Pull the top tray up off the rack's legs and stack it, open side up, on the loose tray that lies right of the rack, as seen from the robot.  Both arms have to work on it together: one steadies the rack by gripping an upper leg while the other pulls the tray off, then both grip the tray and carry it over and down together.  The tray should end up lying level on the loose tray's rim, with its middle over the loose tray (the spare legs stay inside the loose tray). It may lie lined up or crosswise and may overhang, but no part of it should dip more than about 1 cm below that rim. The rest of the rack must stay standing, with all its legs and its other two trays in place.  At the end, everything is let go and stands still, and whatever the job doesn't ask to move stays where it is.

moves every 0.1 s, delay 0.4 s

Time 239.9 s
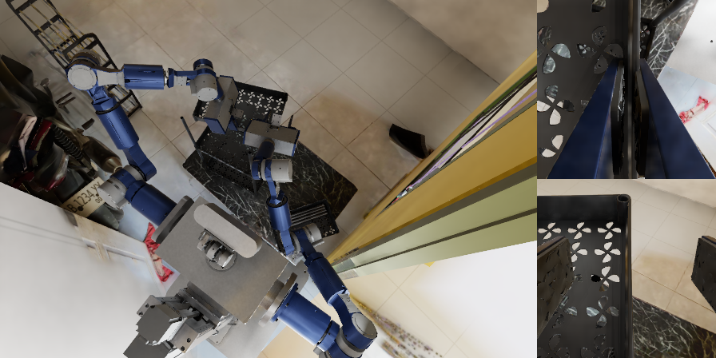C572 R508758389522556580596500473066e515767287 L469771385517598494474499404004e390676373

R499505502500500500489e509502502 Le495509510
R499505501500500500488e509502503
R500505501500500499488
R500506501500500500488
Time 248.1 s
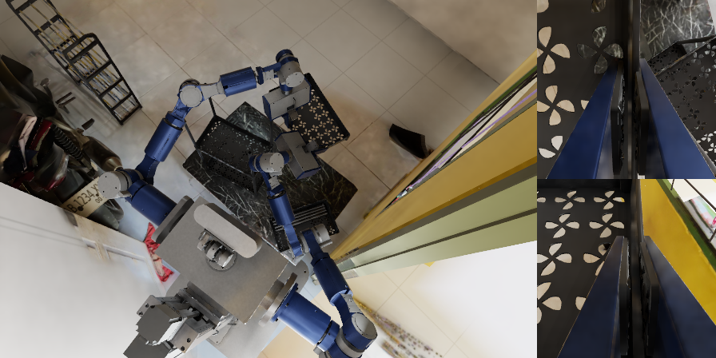C572 R547784371574556538546500411004e522773287 L516786394508598484411500454004e445712381

R501512492500503500500 L505512494500504500500
R502511492500503500500 L504512494500503500500
R502512492500503500500 L503512494500503500500
R501512492 L502511493
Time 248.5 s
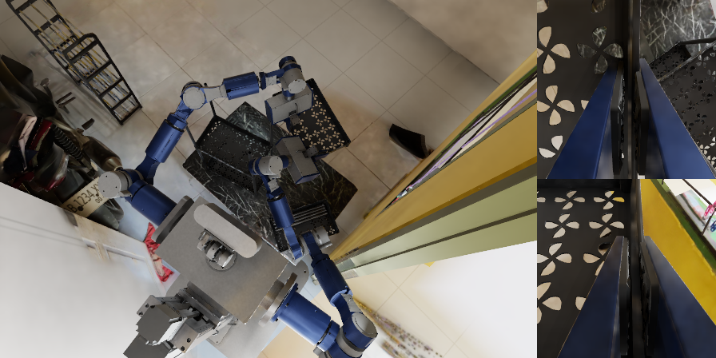C572 R548790367576556534541500409004e522776285 L518791392507598484409500458004e446714381

R500512491500502501500 L502511493500502500500
R500513491500503500500 L503512493499503500500
R500512492 L503512493
R501512492500502500500 L502512493500502500500
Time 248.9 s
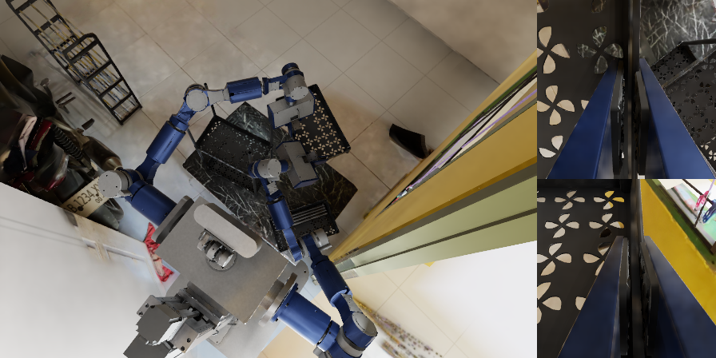C572 R548794364577556532538500408004e522778284 L520795390507598484408500461004e448716380

R501512492 L502512493
R500512492500502500500 L502512493500502500500
R500512492 L502511492
R500512491500502500500 L501511492500502500500
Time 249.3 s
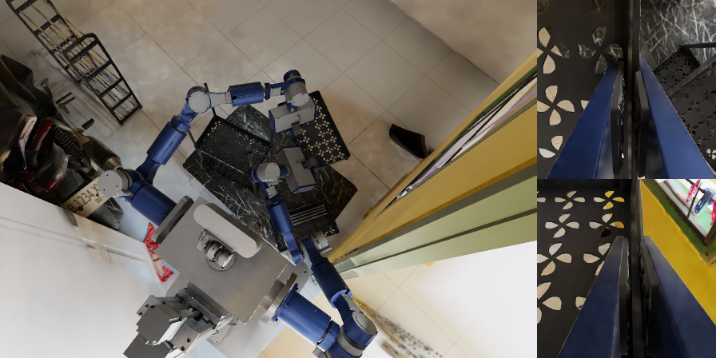C572 R549799360578556529535500406004e522781282 L521801387506598483407500464004e449719380

R501512491 L501512492
R500512492500502500500 L502512492500502500500
R500512492 L501512492
R500512491 L501512492
